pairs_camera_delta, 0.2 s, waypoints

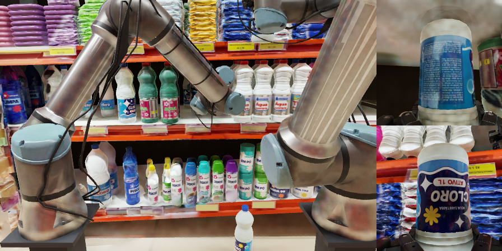R 260 -407 914, 23 -5 97, -97 -3 23, 72. L 47 -174 1254, -28 2 96, -96 9 -28, 73. Camera 861, -3 -97 -24

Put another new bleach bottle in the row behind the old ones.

R: grip=-39 | L: position x=-18 y=-17 z=+89 rotation rx=+0.6 ry=-0.8 rz=-0.2 grip=-40
